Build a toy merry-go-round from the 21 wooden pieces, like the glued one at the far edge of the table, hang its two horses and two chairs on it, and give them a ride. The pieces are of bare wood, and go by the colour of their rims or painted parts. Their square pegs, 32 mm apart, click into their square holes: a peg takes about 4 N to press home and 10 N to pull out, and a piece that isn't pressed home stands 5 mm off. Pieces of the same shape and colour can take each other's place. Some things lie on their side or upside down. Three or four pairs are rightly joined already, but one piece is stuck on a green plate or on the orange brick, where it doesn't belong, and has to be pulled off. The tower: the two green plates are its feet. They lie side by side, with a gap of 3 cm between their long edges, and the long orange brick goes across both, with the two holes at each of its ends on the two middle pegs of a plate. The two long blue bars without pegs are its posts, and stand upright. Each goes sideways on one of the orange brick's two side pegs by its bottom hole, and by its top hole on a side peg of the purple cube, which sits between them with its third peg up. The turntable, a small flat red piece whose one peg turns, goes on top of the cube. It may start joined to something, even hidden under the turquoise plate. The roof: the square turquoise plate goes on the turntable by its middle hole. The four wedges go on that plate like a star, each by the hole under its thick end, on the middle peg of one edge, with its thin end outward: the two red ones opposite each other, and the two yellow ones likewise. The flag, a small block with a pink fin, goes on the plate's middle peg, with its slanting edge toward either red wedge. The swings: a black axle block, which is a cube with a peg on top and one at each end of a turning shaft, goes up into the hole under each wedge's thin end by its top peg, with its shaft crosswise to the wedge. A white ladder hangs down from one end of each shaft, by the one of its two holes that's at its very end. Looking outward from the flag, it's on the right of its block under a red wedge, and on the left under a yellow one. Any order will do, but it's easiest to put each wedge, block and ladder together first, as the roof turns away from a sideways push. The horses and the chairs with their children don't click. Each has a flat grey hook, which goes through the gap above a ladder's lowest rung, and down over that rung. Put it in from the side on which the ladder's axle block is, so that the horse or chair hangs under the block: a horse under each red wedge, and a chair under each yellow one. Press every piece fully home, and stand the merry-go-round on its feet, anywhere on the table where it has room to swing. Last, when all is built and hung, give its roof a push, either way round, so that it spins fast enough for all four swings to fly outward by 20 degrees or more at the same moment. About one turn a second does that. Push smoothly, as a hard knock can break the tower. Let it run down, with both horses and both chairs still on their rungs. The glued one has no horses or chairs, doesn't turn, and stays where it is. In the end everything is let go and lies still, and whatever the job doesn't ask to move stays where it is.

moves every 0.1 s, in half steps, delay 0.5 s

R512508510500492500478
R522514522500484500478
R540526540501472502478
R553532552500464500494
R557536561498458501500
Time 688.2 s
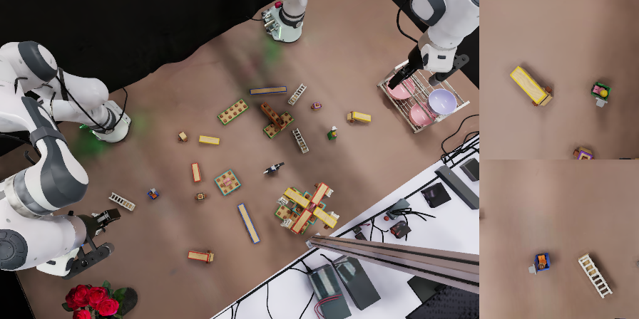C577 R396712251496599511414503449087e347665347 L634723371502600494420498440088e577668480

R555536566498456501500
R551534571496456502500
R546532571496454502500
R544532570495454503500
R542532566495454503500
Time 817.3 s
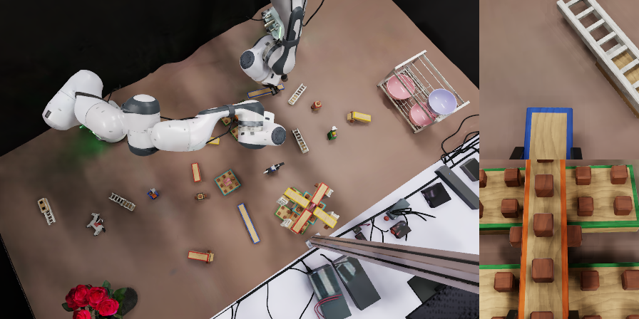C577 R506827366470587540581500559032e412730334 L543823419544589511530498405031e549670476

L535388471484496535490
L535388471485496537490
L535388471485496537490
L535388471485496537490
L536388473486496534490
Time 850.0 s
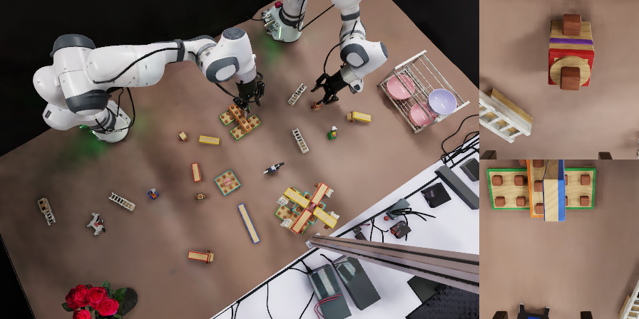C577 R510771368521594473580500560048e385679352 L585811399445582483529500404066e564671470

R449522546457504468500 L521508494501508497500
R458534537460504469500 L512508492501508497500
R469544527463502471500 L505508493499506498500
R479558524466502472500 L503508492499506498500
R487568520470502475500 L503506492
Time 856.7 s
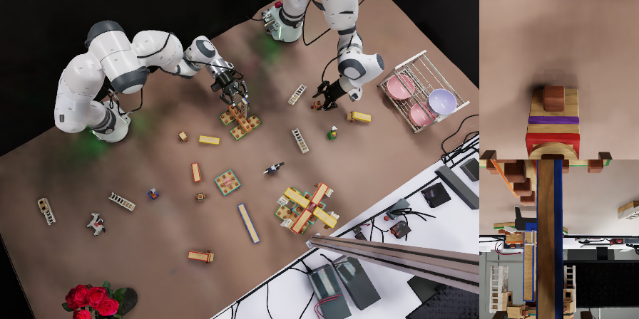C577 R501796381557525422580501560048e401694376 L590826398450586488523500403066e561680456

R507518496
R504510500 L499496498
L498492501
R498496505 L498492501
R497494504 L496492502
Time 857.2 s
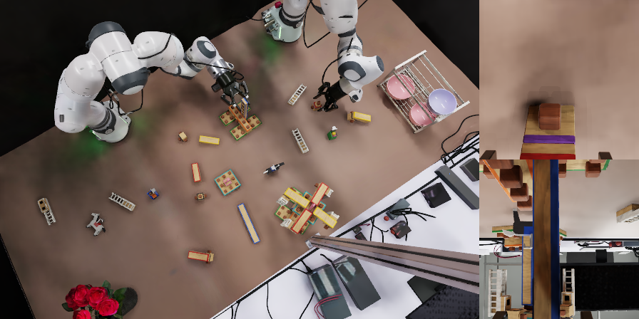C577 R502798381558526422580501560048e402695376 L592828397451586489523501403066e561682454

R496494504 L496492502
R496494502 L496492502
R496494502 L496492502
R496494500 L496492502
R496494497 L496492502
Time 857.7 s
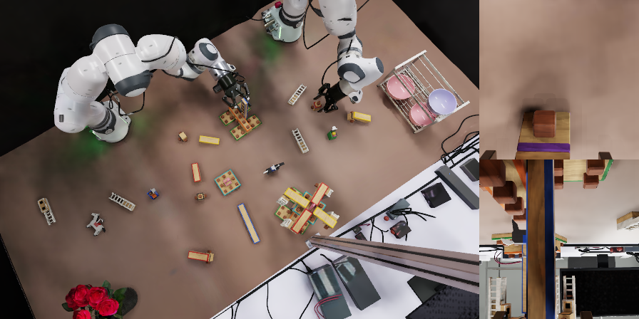C577 R503801380557527422581500559048e403696375 L593829397451587490523501403066e561683452

R496494497 L497492504
R496494497 L497494504
R496494497 L498496505
R496494497 L498498505
R496496497 L498500505
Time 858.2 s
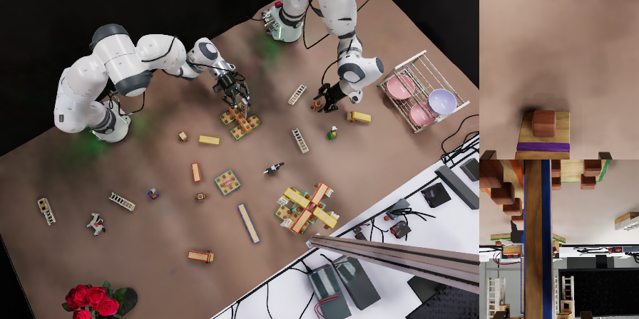C577 R503800381557527423580500559048e403696375 L593829397451587490523501403066e561683452

R496496497 L497500504
R496496497
R496496497
R496496497
R496496497
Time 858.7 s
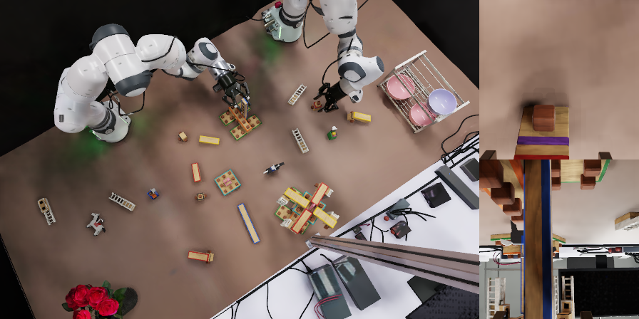C577 R503800381557527423580500560048e403696375 L592828397451586489523500403066e561682453

R496498497
hold
hold
hold
hold
hold
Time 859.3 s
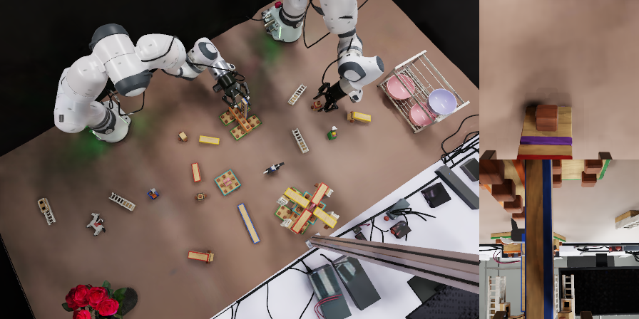C577 R503800380557527423580500559048e403696375 L592828397451586489523500403066e561682453

R500502500500500500460 L500500500502502499460
R500502500500500500460 L500500500502502499460
R500502500500500500460 L503500501502502499460
R500500500500500500468 L503500501502500499460
R500500500500500500483 L504500498500500500469
R500500500500500500483 L504500498500500500469
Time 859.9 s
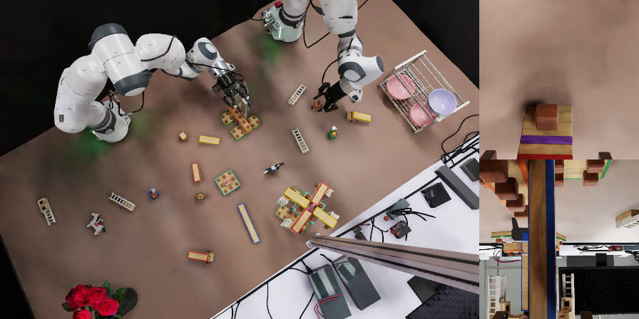C577 R503800380557527423580500560048e403696375 L592828397451586489523501403065e561682453

R500500500500500500483 L502500499500500500469
hold
hold
hold
hold
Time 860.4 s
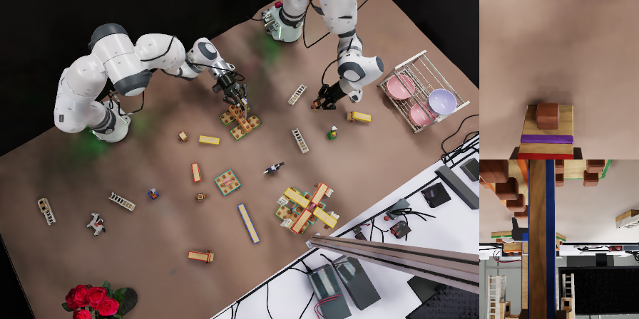C577 R503800380557527423580500560017e403696375 L592828397451586489522501403031e561682453

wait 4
L502484499
L502464499
L499442498
L496424496500496500490
L488402495498494501490
L483388497497492504490
L477368503496490504490
L472352503496488504490
L468342503494486505490
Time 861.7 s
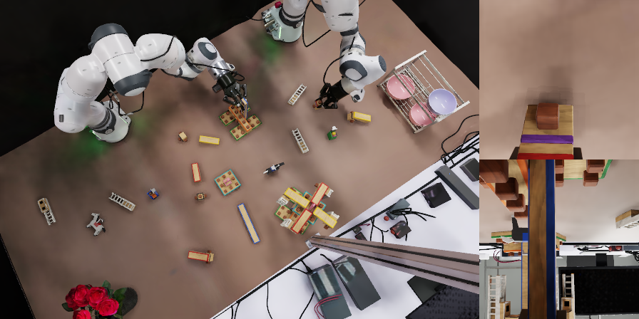C577 R503800380557527423580500560017e403696375 L594824397452587491521502402031e561680456

L463336498492486506490
L462336495490486507490
L460336491487486506490
L445342485487488506490
L431346483489490505490e529502633
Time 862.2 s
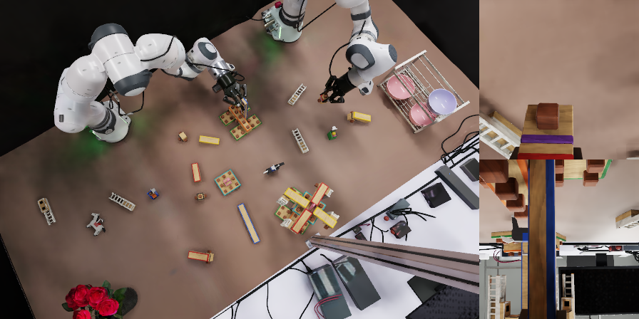C577 R503800380557527423580500560017e403696375 L594804397454588492525504403031e565670473

L414362480493490504490e506504602
L406378478496490500490
L405406476497492499490
L406426478499492498490
L411444478499494498490
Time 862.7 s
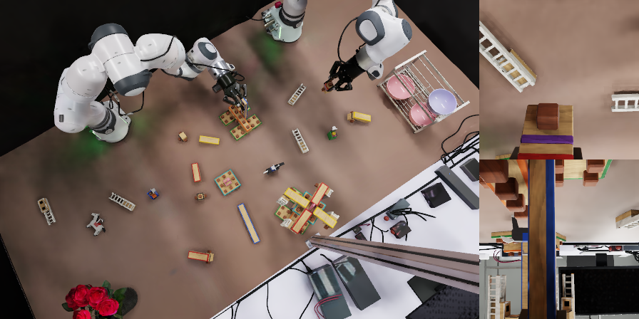C577 R503800380557527423580500560017e403696375 L590776396453587487532503405031e579665503

L412454477499494498490
L411462475496492497490
L407464470496492497490
L401468467495492498490
L395472465494492501490
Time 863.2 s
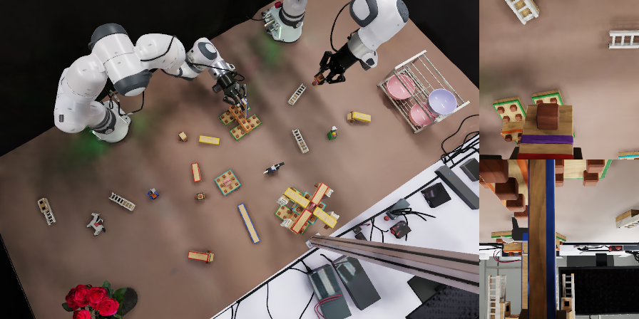C577 R503800380557527423580500560017e403696375 L573756392452586483537502407031e580665516

L394478466495492503490
L391480465493490504490
L391486465494490505490e470494486
L390490463496490504490e467492479
L390498463496490504490
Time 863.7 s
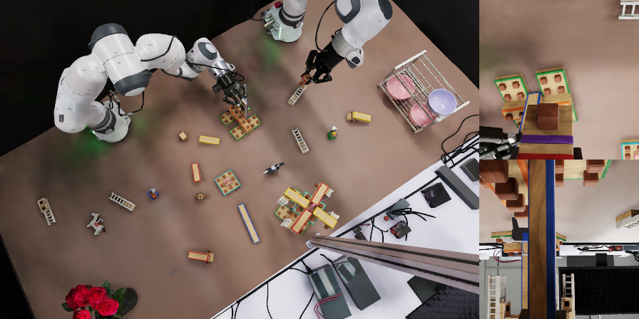C577 R503800380557527423580500560017e403696375 L560751389454587483540503408031e578665517

L395506461496490502490
L395512456496490502490
L394516457497490504490
L391518456497490504490
L390520454499492503490
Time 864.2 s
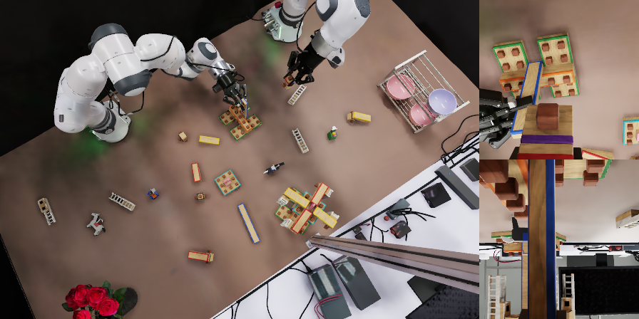C577 R503800380557527423580500560017e403696375 L541747385455587481543502410031e576664516

L390522454499492503490
L391524452497492504490
L393530451497490504490
L394536453497490504490
L394544454500490504490
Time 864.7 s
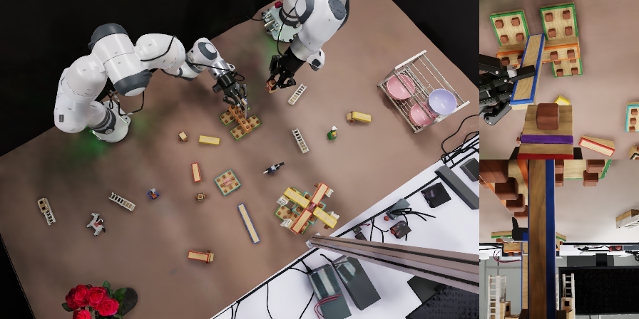C577 R503800380557527423580500560017e403696375 L526748382456587478546501411031e572663512

L397550455500492504490
L403558457498492505490
L407564457497490504490
L413574461497490504490
L417578463498490505490
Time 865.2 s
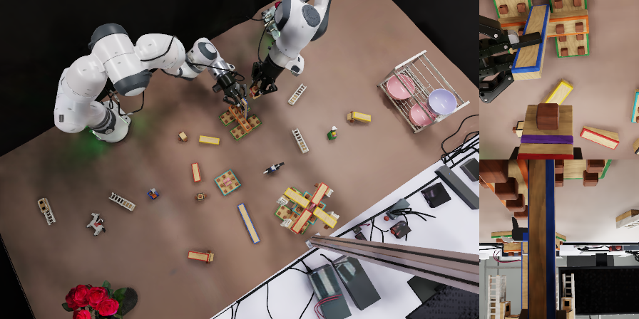C577 R503800380557527423580500560017e403696375 L508754377458587476550501413031e566663504

L425584466498490505490
L435588468497490504490
L445586471497492504490
L453584474496494502490
L464560478
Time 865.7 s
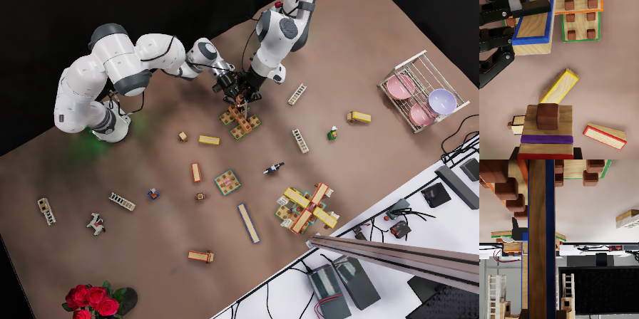C577 R503800380557527423580500560017e403696375 L494764374458587475553501415031e558664494

L471552479
L472546480
L473544482496498504490
L477534485
L479534484
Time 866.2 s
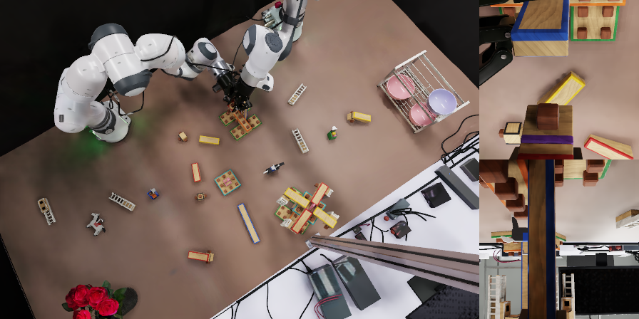C577 R503800380557527423580500560017e403696375 L486779371459587474558502418031e550666485

L481530485
L481530485
L481532485495498503490
L482528487
L484528486
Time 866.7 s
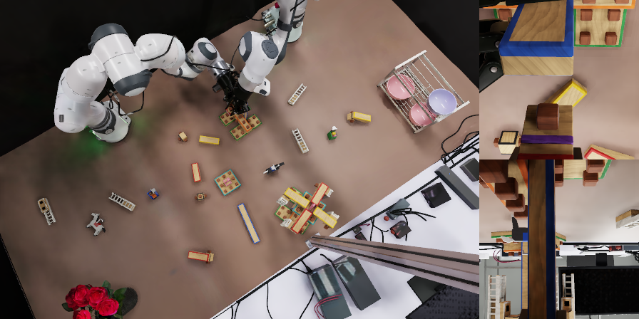C577 R503800380557527423580500560017e403696375 L484786370459587473558503419031e546668480

L484528486
L486526485
L487522487
L488518486
L489514487
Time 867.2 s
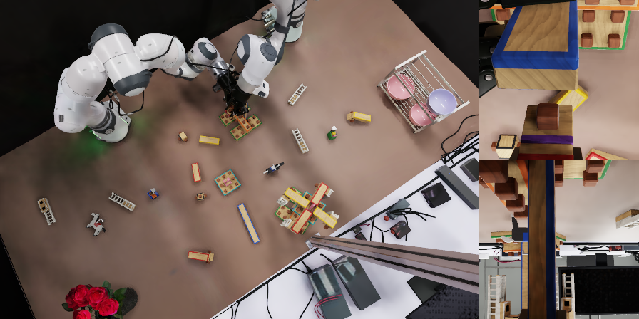C577 R503800380557527423580500560017e403696375 L483789370459587473559503419031e545670478

L489512487
L489510487
L489510487
L492512488
L496510491
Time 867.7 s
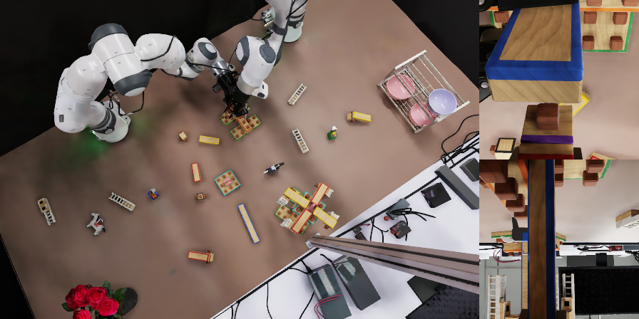C577 R503800380557527423580500560017e403696375 L483791370459587473559503419031e543670477

L499506494
hold
L500496500
L501494502
L500496504
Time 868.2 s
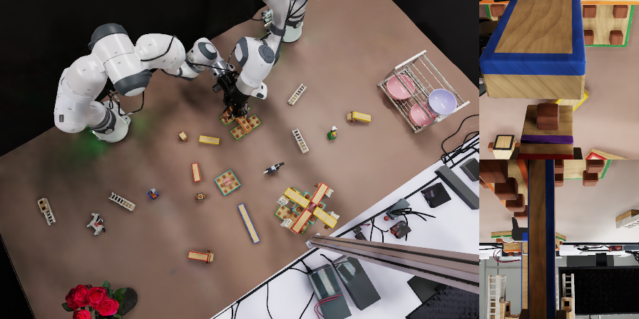C577 R503800380557527423580500560017e403696375 L482792369458586471559502419031e543671476

L500496504
L500496504
L500496504
L500496504
L500496504
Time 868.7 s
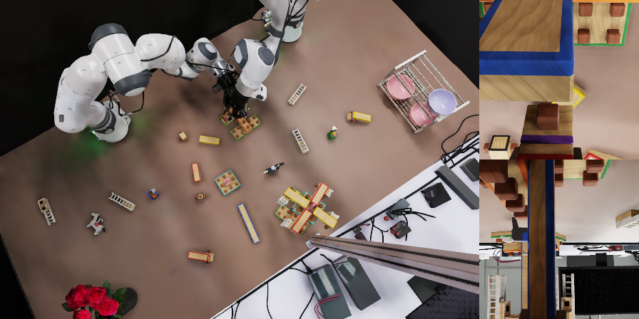C577 R503800380557527423580500560017e403696375 L481793368459586471559501420031e542672474

L500496504
L500496504
L500496504
L500498504
L503498505
L503500505
L503502505
L503502505
L503502505
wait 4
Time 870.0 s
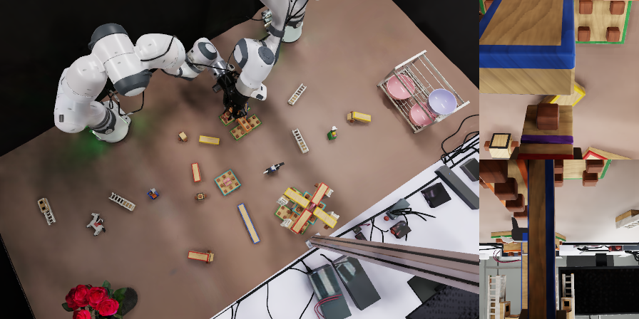C577 R503800380557527423580500560017e403696375 L481793368458586471559501419031e542671475

hold
L504488504
L512474510
L521460516
L529452521
L536456527
L538464528
L532480524
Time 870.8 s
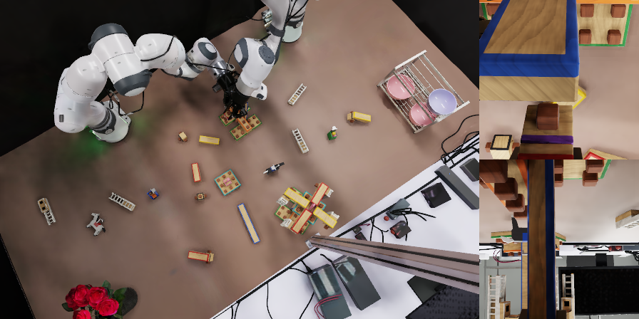C577 R503800380557527423580500560017e403696375 L482793369458586471559501420031e542671475

L529492521504498496490
L524500517504498496490
L522502513504498496490
L521502510
L522502509
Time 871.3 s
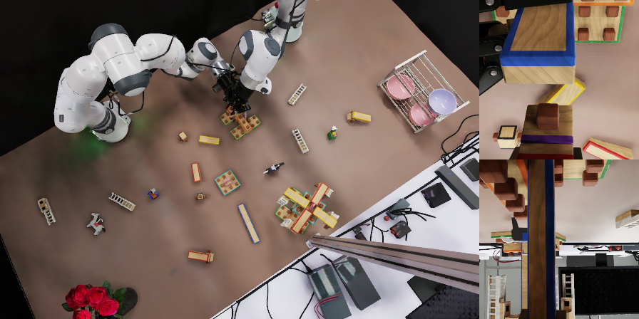C577 R503800380557527423580500560017e403696375 L485785372457585470559501419031e547668482

L519500506
L519498506
L515498504
L514498502
L513498500
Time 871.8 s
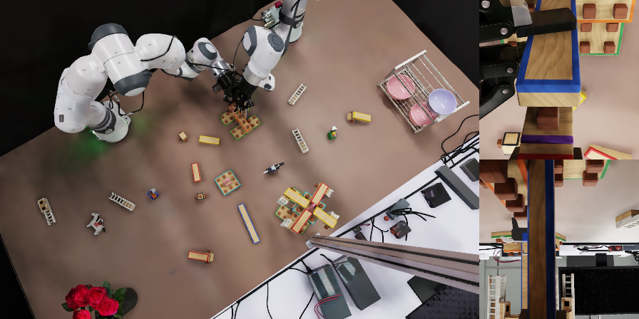C577 R503800380557527423580500560017e403696375 L489784375458586471559501419031e550666485

L512498501
L511498499
L510500497
L510500497
L510500497
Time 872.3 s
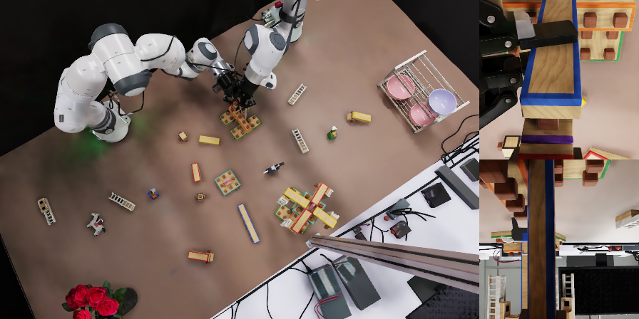C577 R503800380557527423580500560017e403696375 L490784376458586471559501419031e551666486

L507498496
L504498498
hold
hold
hold
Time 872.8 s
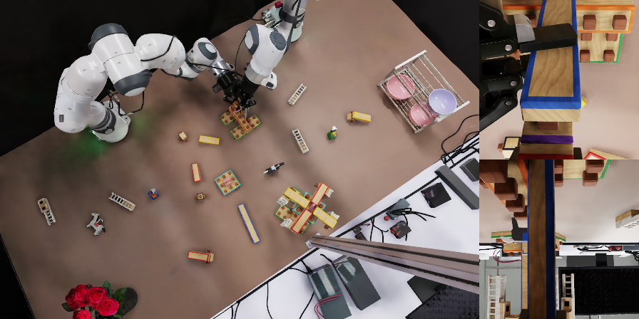C577 R503800380557527423580500560017e403696375 L491784376458586471559501419031e551666486

hold
hold
L500500500
hold
L503500501
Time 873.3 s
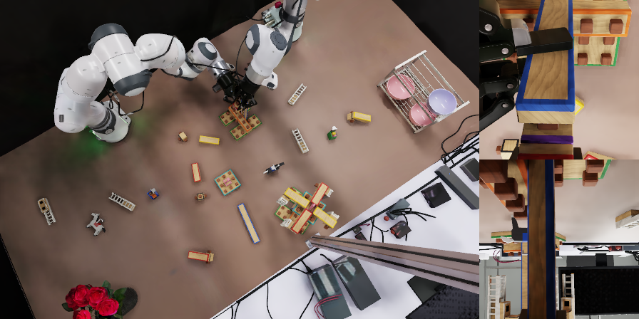C577 R503800380557527423580500560017e403696375 L492784376459587471559501419031e551666486

hold
L504500503
L505500502
L505500502
L506500504
L506500504
L506500504
L504500504
L502500504
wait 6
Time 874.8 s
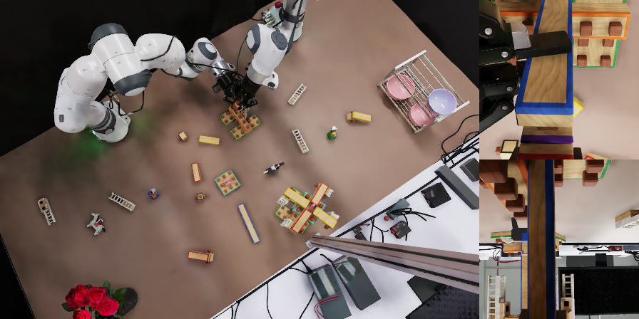C577 R503800381558527423580500560017e403696375 L492784377459587472559502420031e552666487

hold
L502500504
L502500504
L504500504
L504502504
L507502505
R500502496 L507502505
R500502496 L507502505
R500502496 L506502504
R499502494 L506502504
R499502494 L506502504
R499502494 L506502504
R499502494 L506502504
R499502494 L506502504
R499502494 L505502502
R499502494 L502502499
R499502494 L496502496
R499502494 L491502491
R499502494 L485502487
R499502494 L480502483
R497500495 L474502479
L476504479
L479506481
L482508482501496502490
R500500504 L484508486
